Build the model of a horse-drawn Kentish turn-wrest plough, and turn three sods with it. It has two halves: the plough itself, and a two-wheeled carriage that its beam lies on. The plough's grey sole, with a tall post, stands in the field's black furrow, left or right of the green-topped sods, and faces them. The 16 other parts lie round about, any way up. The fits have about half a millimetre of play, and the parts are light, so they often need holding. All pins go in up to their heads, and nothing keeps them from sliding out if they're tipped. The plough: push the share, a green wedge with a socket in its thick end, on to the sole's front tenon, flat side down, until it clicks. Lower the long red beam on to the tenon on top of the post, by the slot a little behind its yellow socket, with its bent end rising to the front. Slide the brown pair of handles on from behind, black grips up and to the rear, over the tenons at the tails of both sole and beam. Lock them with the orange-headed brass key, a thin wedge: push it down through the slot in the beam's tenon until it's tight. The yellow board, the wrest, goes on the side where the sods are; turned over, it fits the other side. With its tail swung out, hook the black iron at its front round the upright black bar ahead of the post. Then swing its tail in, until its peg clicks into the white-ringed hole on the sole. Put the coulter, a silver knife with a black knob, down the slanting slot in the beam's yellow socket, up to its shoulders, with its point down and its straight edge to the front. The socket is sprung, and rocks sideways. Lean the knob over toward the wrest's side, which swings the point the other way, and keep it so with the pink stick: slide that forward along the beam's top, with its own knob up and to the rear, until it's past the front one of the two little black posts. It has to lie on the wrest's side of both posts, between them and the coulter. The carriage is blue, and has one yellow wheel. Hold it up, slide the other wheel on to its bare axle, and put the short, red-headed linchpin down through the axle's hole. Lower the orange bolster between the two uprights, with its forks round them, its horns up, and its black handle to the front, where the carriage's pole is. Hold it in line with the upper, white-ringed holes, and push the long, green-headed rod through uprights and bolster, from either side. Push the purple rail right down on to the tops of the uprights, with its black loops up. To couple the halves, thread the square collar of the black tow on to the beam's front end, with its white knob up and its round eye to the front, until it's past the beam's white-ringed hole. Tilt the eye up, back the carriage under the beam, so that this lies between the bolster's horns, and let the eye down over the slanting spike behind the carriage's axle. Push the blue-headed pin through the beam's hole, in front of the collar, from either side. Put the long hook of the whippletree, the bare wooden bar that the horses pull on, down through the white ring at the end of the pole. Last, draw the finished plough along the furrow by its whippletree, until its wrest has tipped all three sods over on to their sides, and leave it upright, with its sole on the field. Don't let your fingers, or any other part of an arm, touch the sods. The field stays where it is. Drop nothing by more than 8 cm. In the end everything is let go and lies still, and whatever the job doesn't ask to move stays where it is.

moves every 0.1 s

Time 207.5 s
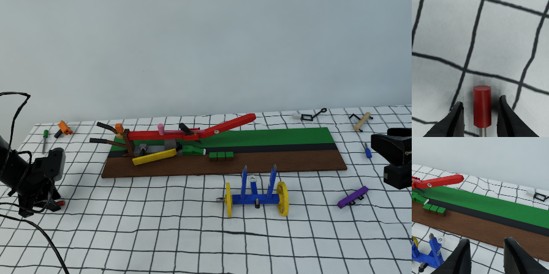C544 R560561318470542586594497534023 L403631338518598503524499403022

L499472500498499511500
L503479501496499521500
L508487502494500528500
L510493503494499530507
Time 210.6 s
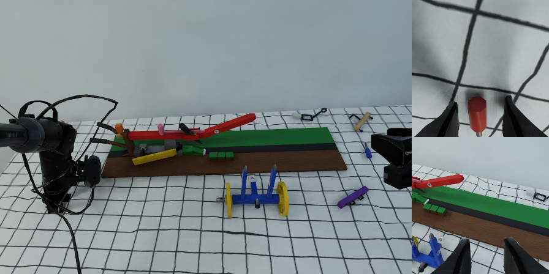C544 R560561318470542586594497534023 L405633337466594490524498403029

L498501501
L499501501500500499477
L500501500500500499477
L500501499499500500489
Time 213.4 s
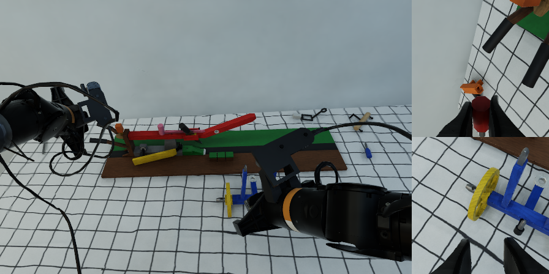C544 R517599316467576556586500550023 L426592369482565574527575440011

R493507499 L587462521529522471490
R497504500 L589463507522524469490
R498503501 L590465498518525467490
R498503501 L590468484512527466490
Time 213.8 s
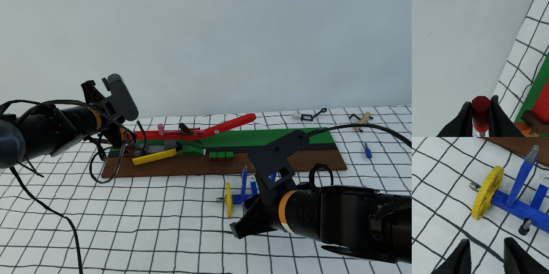C544 R517600316467576556586500551023 L452587372519549585538576448011

R498503500 L590470474508529467490
R498502500 L585472463502529467490
L580473455498529468490
L575481447492530470490
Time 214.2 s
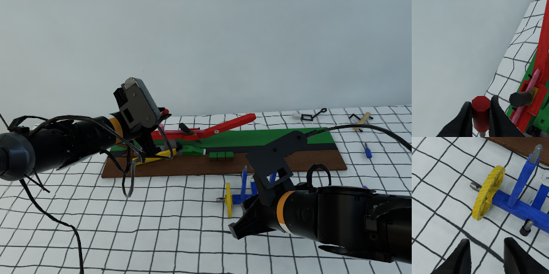C544 R516601316468577556586499551023 L478584362556537574546560435011

L571490442487530471490
L562509443481528475490
L554527447475526478490
L542543455472521484490
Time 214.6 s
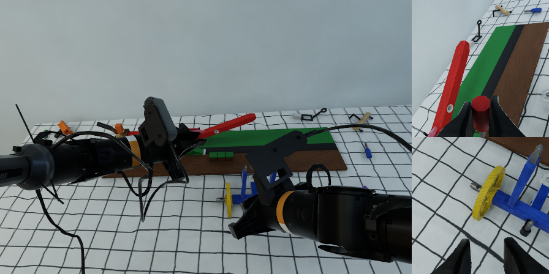C544 R516601316467577556586499551023 L496592345582534547537531413011

L533550460470517488490
L524544467475513490490
L518537471479511492490
L513524480488508493490
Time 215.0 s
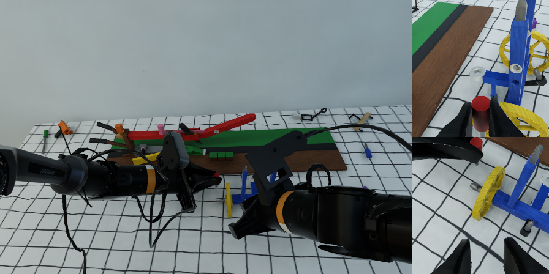C544 R516601316467577556586499551023 L502610336588539526528501404011

L509515487495505494490
L507503492500503495490
L506495496502502495490
L506489498502502495490
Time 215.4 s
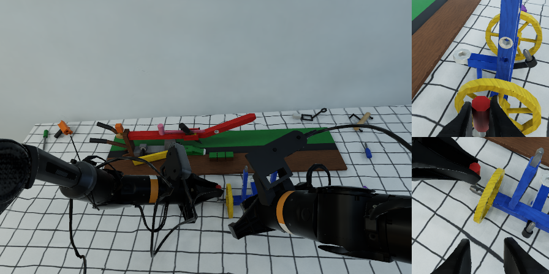C544 R516601316467577556586499551023 L503616334589539523526497404011

L506488498501502495490
L506487498501502495490
L506487498502502495490
L505489499502502496490
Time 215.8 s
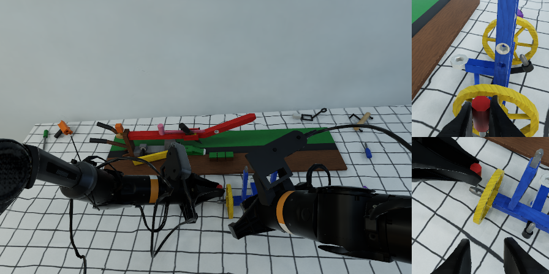C544 R516601316467577556586499551023 L504614333590537522525497403011

L503492500
L502494501
L501496502
L500497501
